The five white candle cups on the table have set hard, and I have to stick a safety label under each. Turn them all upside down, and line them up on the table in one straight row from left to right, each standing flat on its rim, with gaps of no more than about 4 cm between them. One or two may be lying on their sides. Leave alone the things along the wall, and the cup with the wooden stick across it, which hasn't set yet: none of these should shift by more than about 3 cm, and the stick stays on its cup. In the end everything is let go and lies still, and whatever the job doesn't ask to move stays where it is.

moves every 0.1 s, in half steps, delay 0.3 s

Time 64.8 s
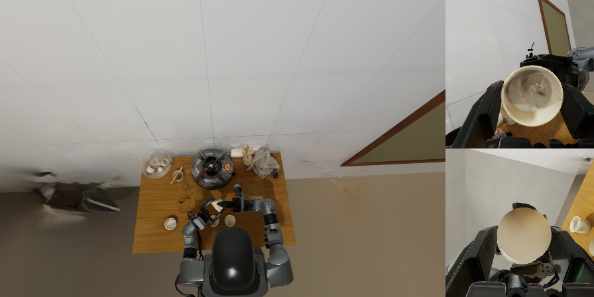C565 R491738292401485501485597519050e552738256 L496737291574460554566527429061e464747222

R550522510521500481490 L441524469478488509500
R542524508519500481490 L449518476482488509500
R536530500523500479490 L447518484480484509500
R538538494527500473490 L439528487473482511500
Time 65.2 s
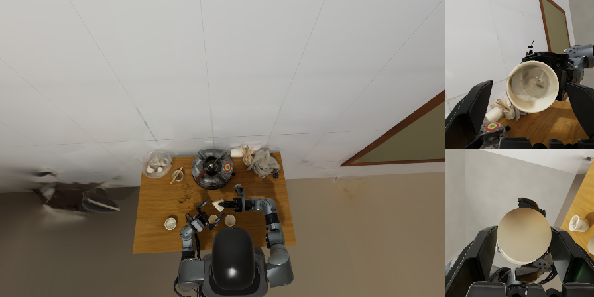C565 R496739292401489500489597524050e555737256 L491740287575466557566524429081e462745218

R546554490534500465490 L427540487465478514500
R543556486536498466490 L426540493463478514500
R543558486536498466490 L428540495463478516500
R543558486536500466490 L428542495463478516500
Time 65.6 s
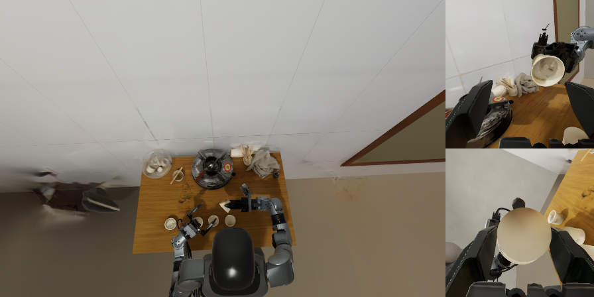C565 R501744292400501499500594535050e561735255 L483744284571478567570518431081e457742210

R543558488536500466490 L428542495463476516500
R545558488538500464490 L428542495465476516500
R546558490538500464490 L428542493465478516500e487476481
R546556490538500464490 L428540491465478516500
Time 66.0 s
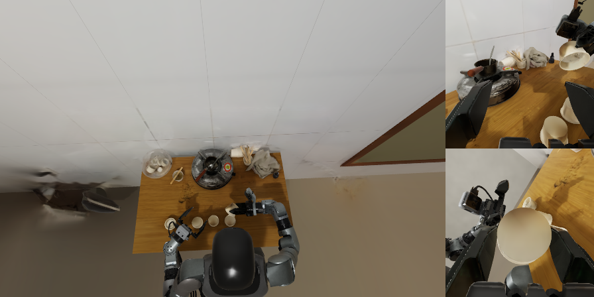C565 R508754288402520499516584552050e567735250 L472751282564500577576510436081e453736204

R544552492538500464490 L428540491463478516500
R542550494540500464490 L428542489463480518500
R540546496540500464490 L428540491465478516500
R538542498540500462490 L428540489467478517500
